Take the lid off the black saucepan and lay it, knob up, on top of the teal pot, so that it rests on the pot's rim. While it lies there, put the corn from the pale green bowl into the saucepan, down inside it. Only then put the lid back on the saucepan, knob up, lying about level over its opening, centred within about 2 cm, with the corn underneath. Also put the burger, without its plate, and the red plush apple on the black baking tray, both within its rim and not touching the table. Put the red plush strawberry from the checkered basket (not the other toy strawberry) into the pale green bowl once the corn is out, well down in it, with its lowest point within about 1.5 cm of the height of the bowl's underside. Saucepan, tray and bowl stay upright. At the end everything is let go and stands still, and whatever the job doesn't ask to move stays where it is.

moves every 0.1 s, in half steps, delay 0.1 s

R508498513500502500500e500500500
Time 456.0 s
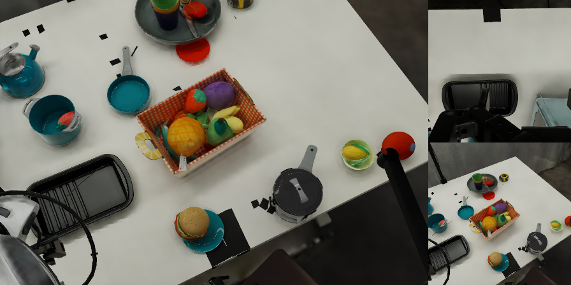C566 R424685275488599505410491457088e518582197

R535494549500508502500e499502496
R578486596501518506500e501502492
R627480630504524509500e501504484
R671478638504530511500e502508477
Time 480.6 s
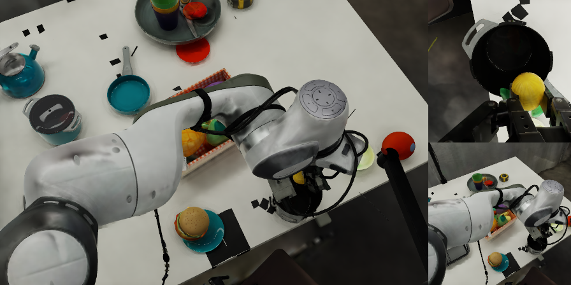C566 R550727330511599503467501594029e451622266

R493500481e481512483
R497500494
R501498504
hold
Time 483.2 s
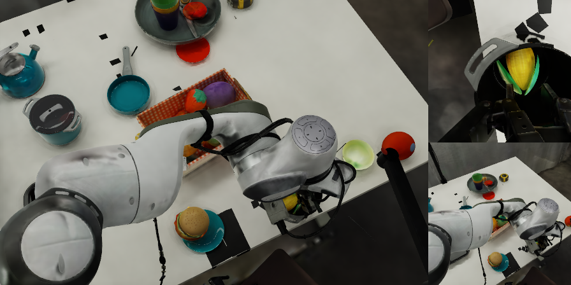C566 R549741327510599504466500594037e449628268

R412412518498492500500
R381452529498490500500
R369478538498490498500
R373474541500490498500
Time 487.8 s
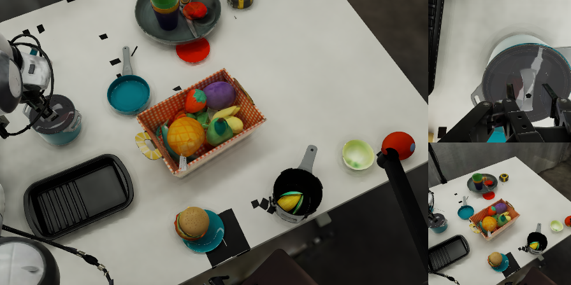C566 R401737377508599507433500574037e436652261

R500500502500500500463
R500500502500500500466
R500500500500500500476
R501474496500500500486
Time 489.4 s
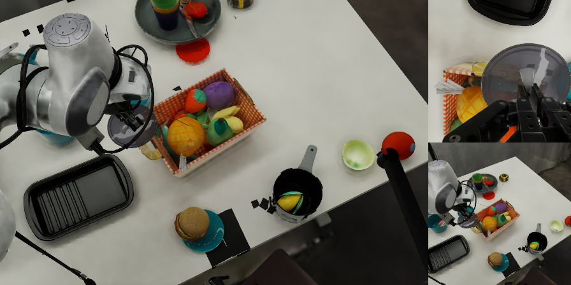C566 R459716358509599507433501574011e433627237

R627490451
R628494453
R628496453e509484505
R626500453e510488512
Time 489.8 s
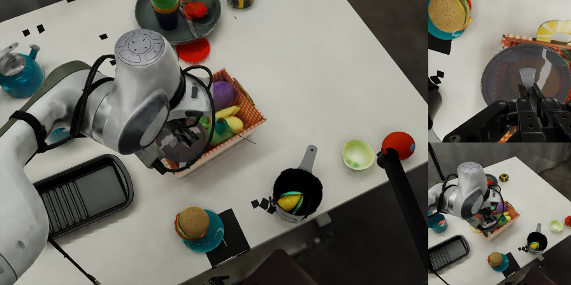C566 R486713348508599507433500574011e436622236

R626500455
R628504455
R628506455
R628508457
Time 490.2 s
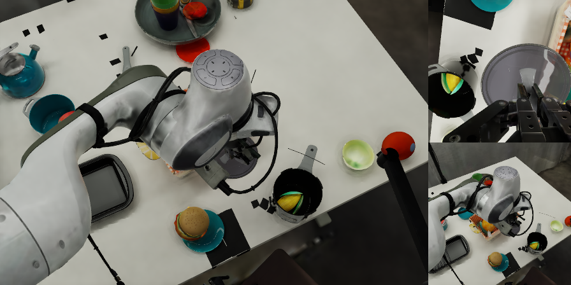C566 R514713339509599507433500574011e439619241

R626510457
R613510462
R601512464
R569510476
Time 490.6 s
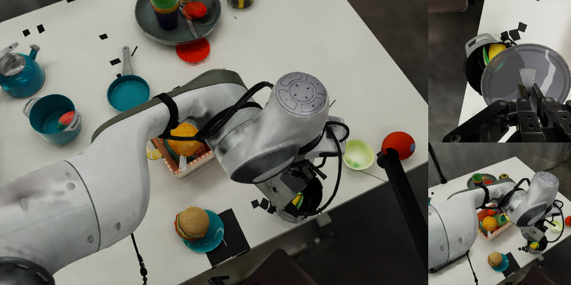C566 R540714330508599507433500574011e446615252

R547510481e517500529
R515506493e504506511
R502506498
R494504499
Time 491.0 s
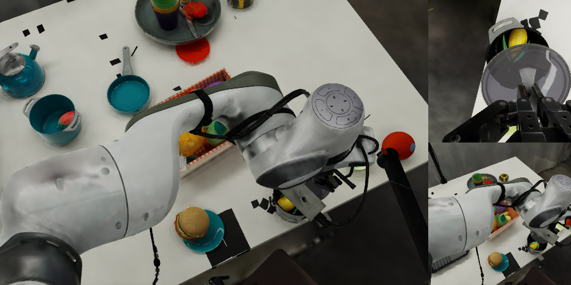C566 R549715328508599508433500574011e450614257

R498504498
R499504496
R499504496
hold
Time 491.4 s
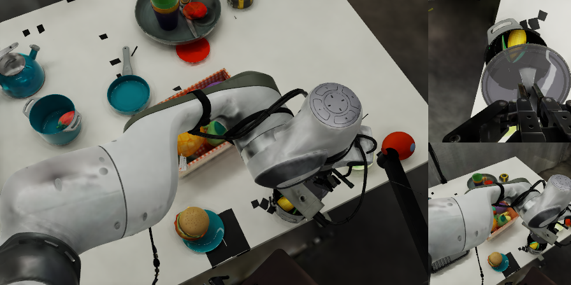C566 R549715328508599507433500574011e450615257

hold
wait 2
R497518492
R491536485
R496558489
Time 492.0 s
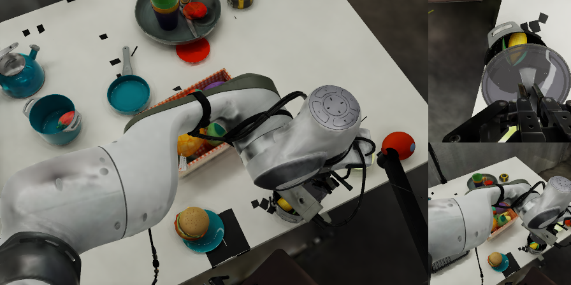C566 R548719326508599507433500574011e450616258

R502566498
R507560505
R508548509
R504532509
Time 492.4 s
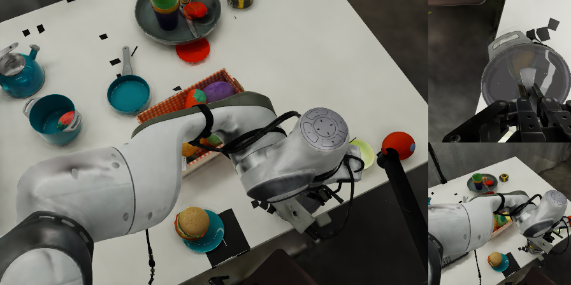C566 R548731326508599507433500574011e451618262

R501526506
R502512502
hold
hold
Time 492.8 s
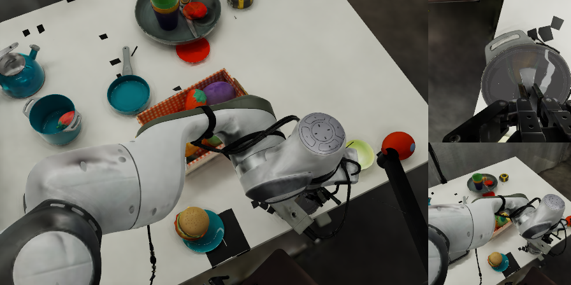C566 R548735326508599507433500574011e452620265

hold
hold
R500498502500500500540
R500498500500500500540
R491472495500500500540
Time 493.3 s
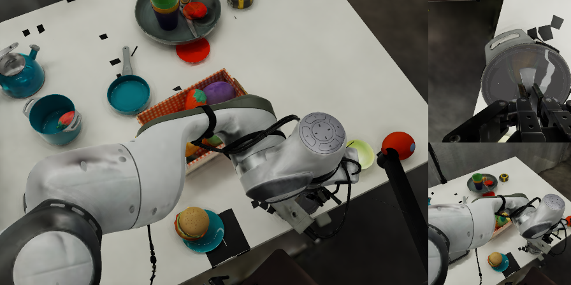C566 R549734326508599507433500574016e451619264

R482444493500500500540
R438438483497500505540
R404452472495500505540
R374482464492500503539
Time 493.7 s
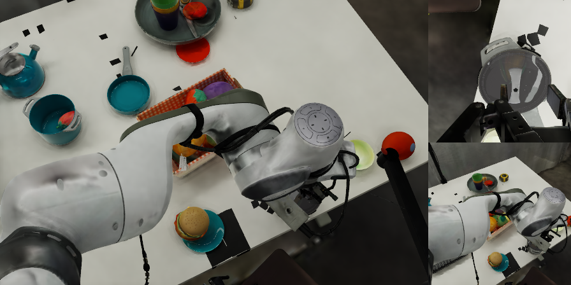C566 R541725325506600506432499574055e448616255

R361498460494502503529
R359518460493502505519
R365526463495502505510
R379536469495502505500
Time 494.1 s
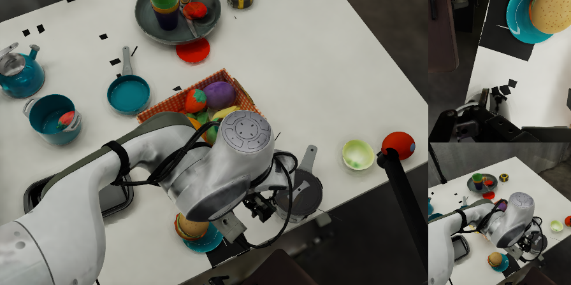C566 R511726317502600502432500574088e438616232

R392540473496500503500
R425534481e483522452
R451524488e488520468
R485512495
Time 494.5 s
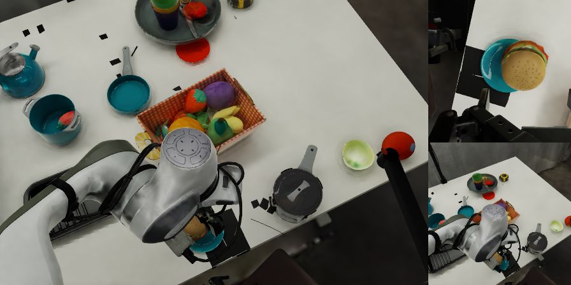C566 R491733312500600500432500574089e435618219

R494504499
R502498502
hold
hold
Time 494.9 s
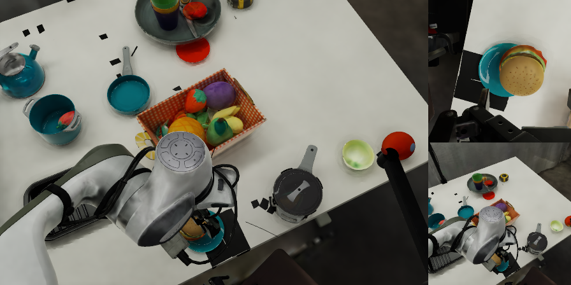C566 R490734312500600500433500574089e434619218

hold
R500528500
R500556500
R503576504
R503572506
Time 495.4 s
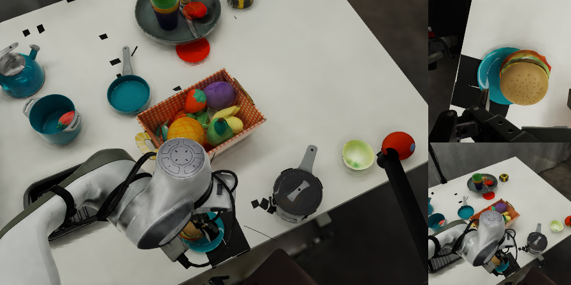C566 R489741311500600499433501574089e434621221

R501552506
R500540502
R500518502
R502506502
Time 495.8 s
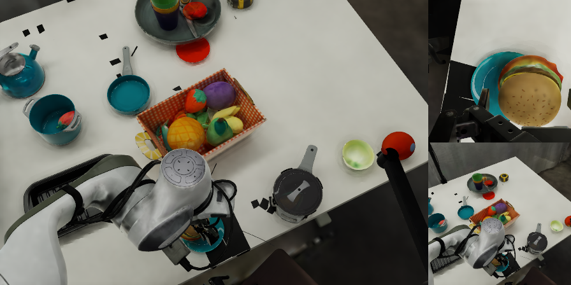C566 R489751311500600499433501574089e432625227

R503498504
hold
hold
hold
R502500500500500500460
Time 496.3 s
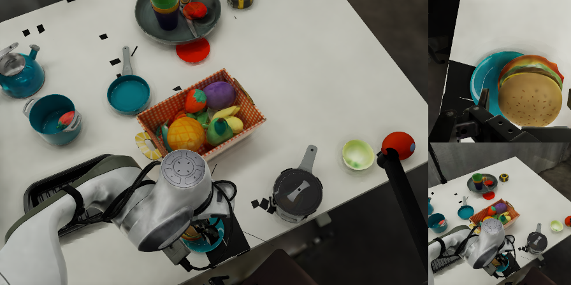C566 R489751312500600500433500574089e432626227

R502500500500500500460
R500500500500500500460
R500500500500500500460
R498474500500500500460
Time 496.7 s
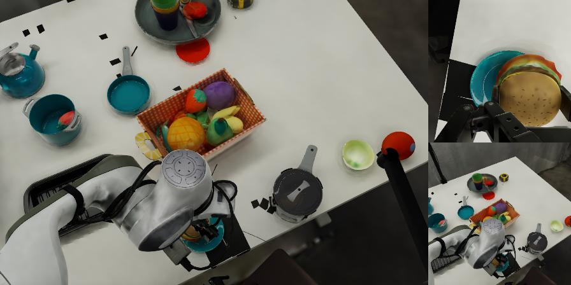C566 R490751312500600500433500574066e432625226

R498446498500500500460
R473412507500502500460
R447398511500502502460
R409414526
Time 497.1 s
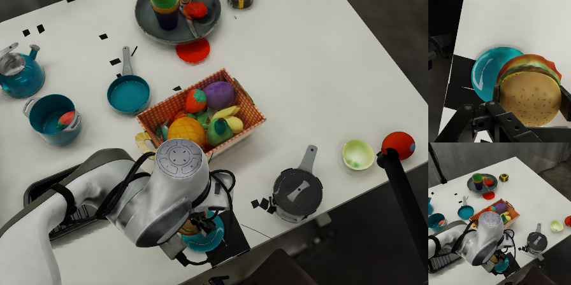C566 R486739313500600500433500574065e434622221

R390436534
R381458541
R386460545
R386496545
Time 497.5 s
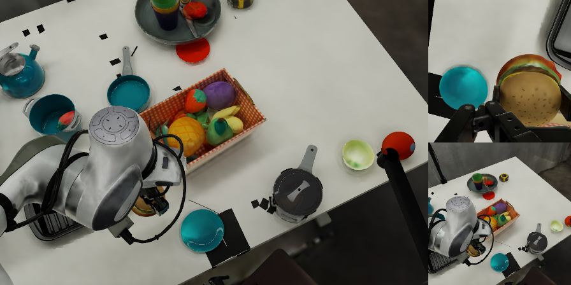C566 R463726321499600501433499574065e435620212

R382530545
R394554543
R404548543
R430528531
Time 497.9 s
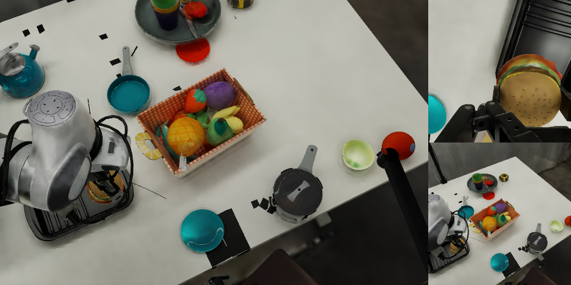C566 R439732329500600500433500574065e431626216

R453518521
R484506511
R495500505
R500496502
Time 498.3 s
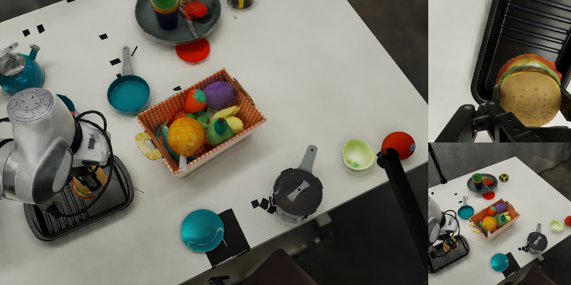C566 R431736332500600500433500574065e430630220

hold
hold
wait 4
R499522504
R498546511
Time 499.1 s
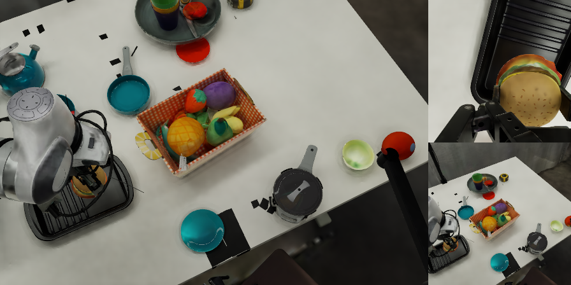C566 R431736332500600500433500574065e430630220

R500566510
R500566510
R497546505
R496532503
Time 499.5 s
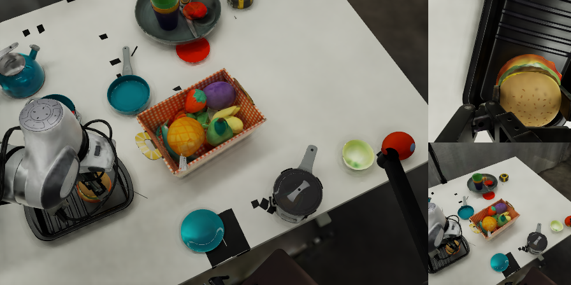C566 R430748333500600500433500574065e428635223

R500516502
R501508504
R501502504
hold
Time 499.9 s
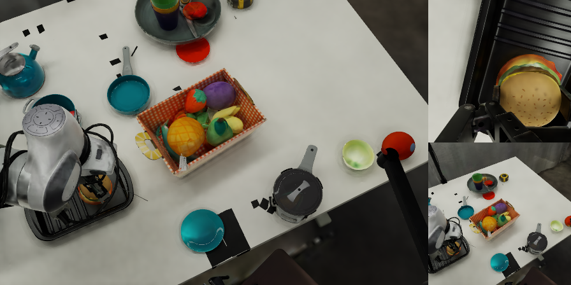C566 R430751333500600500433500574065e427637224

hold
hold
R500500502500498498524
R500500502500498498524
R500474500500500500524
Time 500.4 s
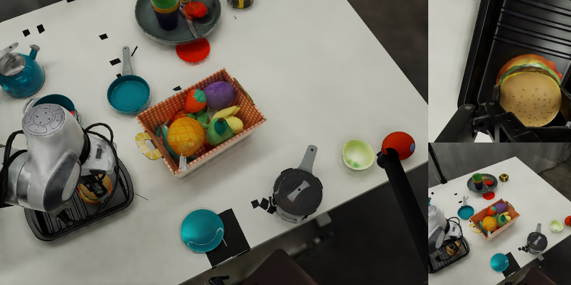C566 R430751334500600500433500574068e428636224

R502446500498502500517
R520408509498500498508
R540390521
R579412543496500499500
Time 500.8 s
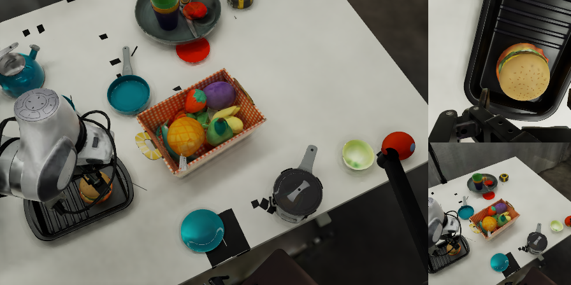C566 R433737336501600500433500574088e429632224

R602440557494498499500
R618466568493498497500
R612468568495500497500
R610470558495500497500
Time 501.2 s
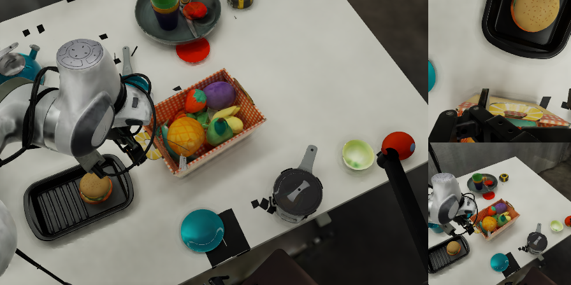C566 R455725349502600497433503574088e433627236

R613476553495498495500
R621486552495498497500
R623490551495498497500
R626496545
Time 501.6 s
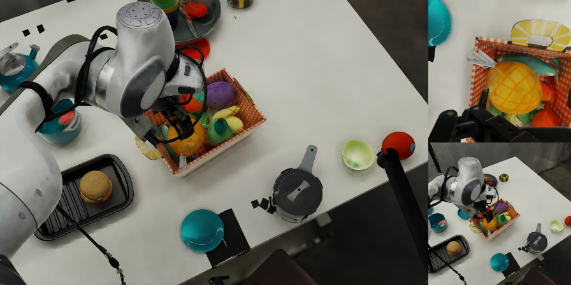C566 R484720361505600495433507574088e441627255

R623498543495500497500
R626500536495500497500e546524575
R628502534495498495500e550526574
R629504528495498497500
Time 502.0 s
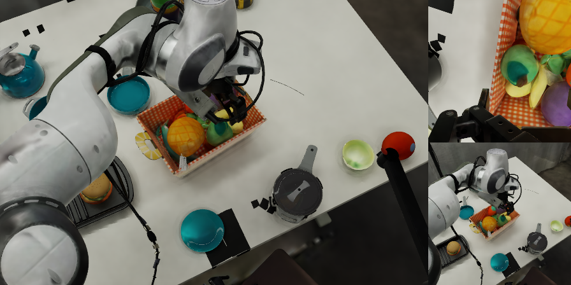C566 R508720368507599492434511574088e449630269

R628504524495498497500
R631506517
R633512515495500497500
R629520507
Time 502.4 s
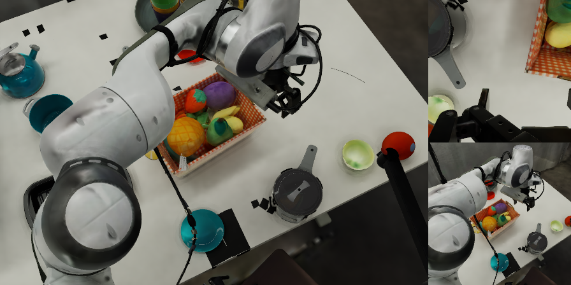C566 R537721372509599490434514574088e463634282

R629524506495498497500
R630524499495498497500
R632524499
R631524493497498496500
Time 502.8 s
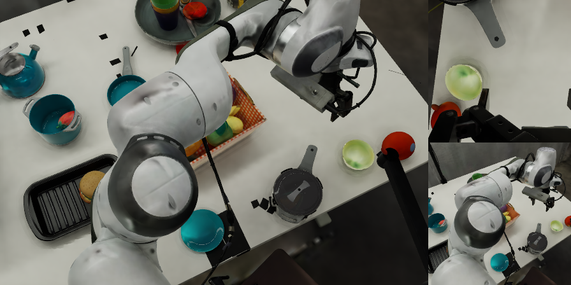C566 R565726372511598487434517573088e479639292

R630524489497498496500
R627522485
R627524483
R618520481
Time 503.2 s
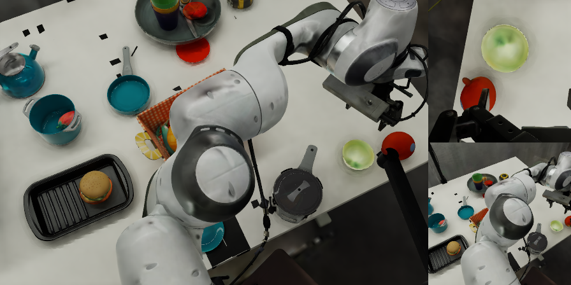C566 R597732367513598485434520573088e499646298

R606518481
R569512490
R546508496
R516502501
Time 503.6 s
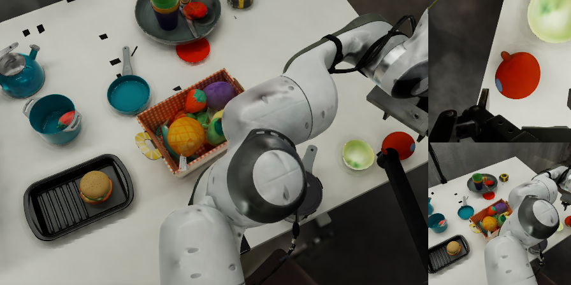C566 R613734363513598485434519573088e512649299

R504500501
R496500503
hold
hold
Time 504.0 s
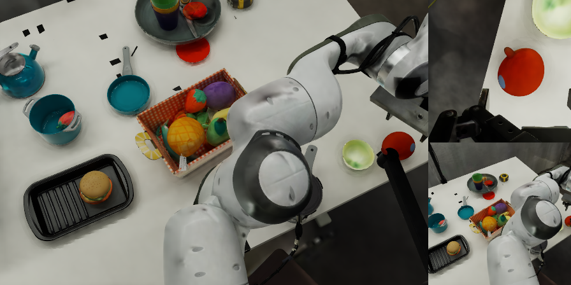C566 R614735364513598485434520572088e514650299

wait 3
R502520498
R505540493
R508562490
R510570490
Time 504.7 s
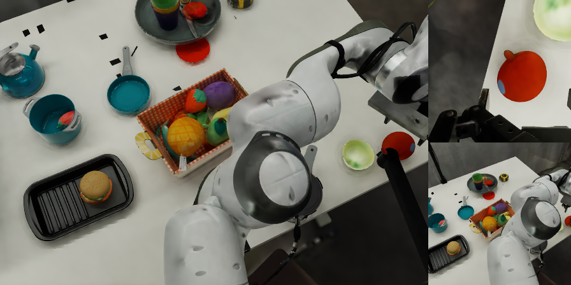C566 R615740363513598485434520572088e514652299

R507558495
R508548497
R504532499
R504526497
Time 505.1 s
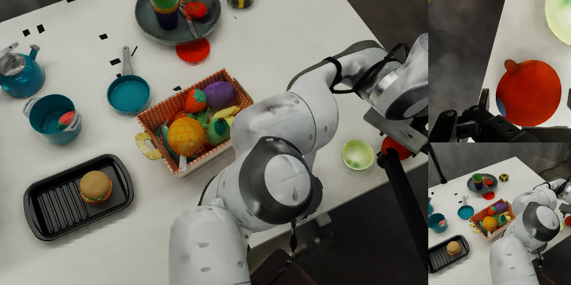C566 R616752361513598485434520572088e515657299

R502512500
R502504502
hold
hold
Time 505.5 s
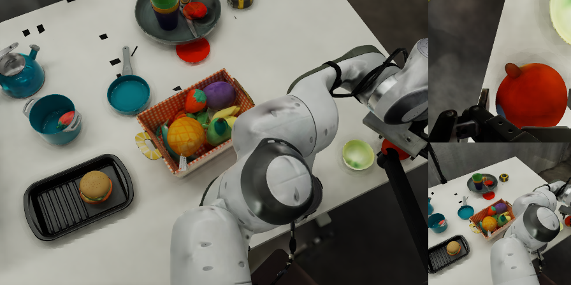C566 R617754360513598485434520572088e516659299

hold
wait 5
R500500500500500500460
R500500500500500500460
R500500500500500500460
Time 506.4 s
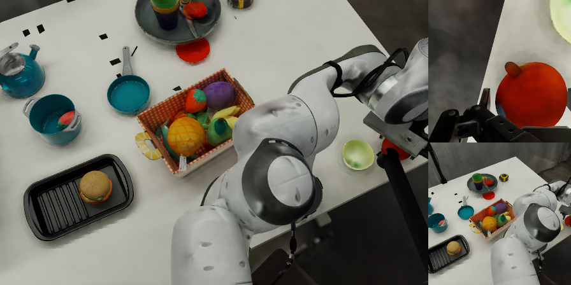C566 R617754361513598485434520572081e516659299

R500500500500500500460
R495472505500502500460
R492444510500502500460
R462406517498504500460e471442499
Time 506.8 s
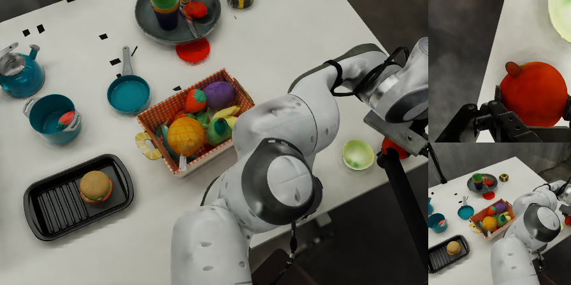C566 R616751361513598486434520573061e515657299

R436390519498508500460e453430498
R396414522498514500490
R372446521498516498490
R363470516497516496490
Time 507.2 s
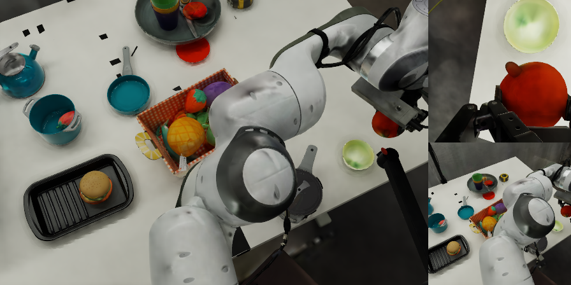C566 R601732367511598484439519577061e505645298

R364466514500518498490
R367456507500518500490
R371456505500516500490
R366462501500516500490
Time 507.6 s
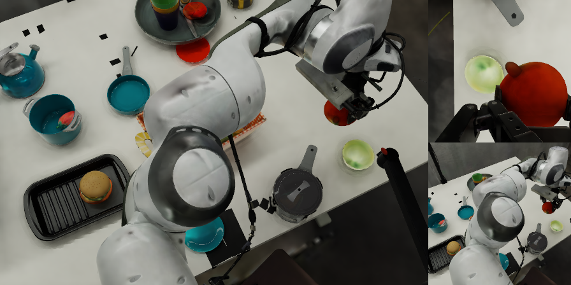C566 R572725371510598483449520584061e486640294

R364462498500518498490
R369460493500518498490
R366458491500518500490
R365468485498518500490
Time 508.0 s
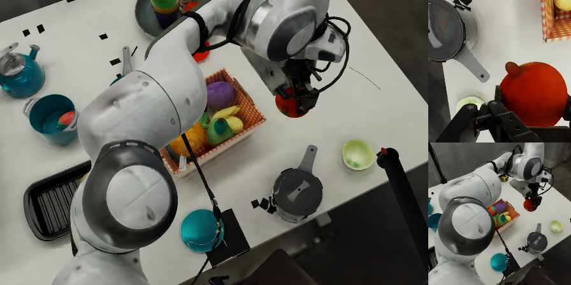C566 R542717372508598482461520590061e469634286

R365474483498516500490e432492451
R366486479500516498490e430500447
R366494475502518498490
R365500469500518500490
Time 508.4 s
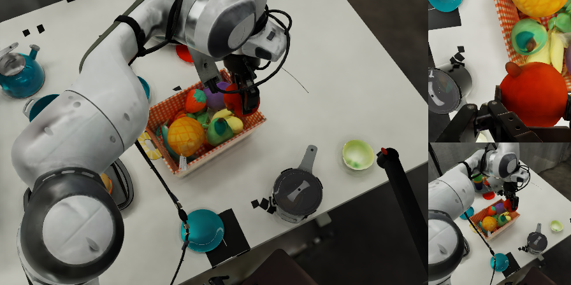C566 R513712369506598481472520594061e456632276

R366500467500516500490
R370498464500518500490
R367498461500518500490
R366502453500516500490
